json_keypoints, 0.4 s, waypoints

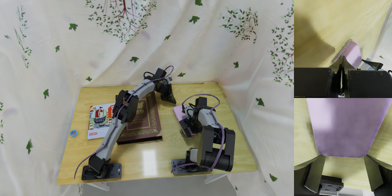R 165 -281 25, 13 4 -99, 34 -94 0, 80. L 387 -201 35, -9 -75 -66, -15 -65 75, 0. Camera -169 -17 908, 56 -1 -83, -6 -100 -3
{"right": {"points": [149.5, -285.9, 144.1, 148.1, -233.3, 25.1, 182.3, -327.8, 25.4]}, "left": {"points": [397.5, -111.6, 114.2, 385.6, -207.7, 42.6, 388.6, -194.8, 27.6]}}

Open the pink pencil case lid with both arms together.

{"right": {"points": [118.1, -303.6, 150.7, 147.9, -235.1, 44.2, 188.1, -327.1, 43.6]}, "left": {"points": [397.4, -111.6, 114.4, 385.5, -207.6, 42.7, 388.4, -194.7, 27.7]}}
